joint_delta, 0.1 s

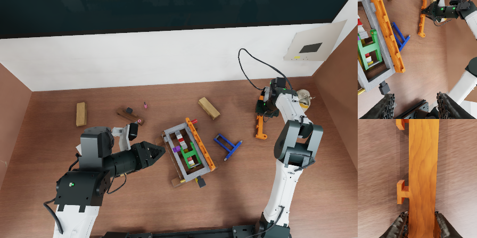R joints -16 144 120 -51 0 1, 524 -408 22, 25 -8 -97, -31 -95 0, 19. L joints -7 63 67 -53 45 -33, 251 99 317, 38 -76 -53, -6 -59 80, 39. Camera 57 43 865, 48 -3 -88, -7 -100 -1

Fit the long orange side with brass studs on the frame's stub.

R501491509483502506481 L472496472557475458501
